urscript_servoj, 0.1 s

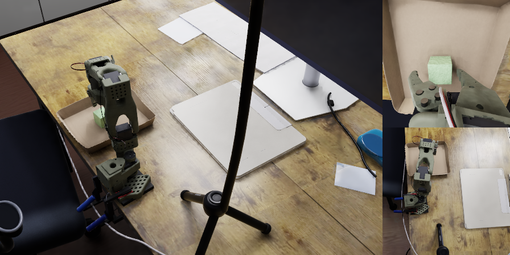R joints -76 1 21 69 19, 46 188 34, 0 -2 -100, 4 -100 2, 55. Camera -318 -604 797, 45 56 -69, 78 -63 0
servoj([-1.3229, 0.0183, 0.3613, 1.2045, 0.3400])
rq_move(131)

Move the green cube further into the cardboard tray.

servoj([-1.2644, -0.0808, 0.1584, 1.4874, 0.3378])
rq_move(129)
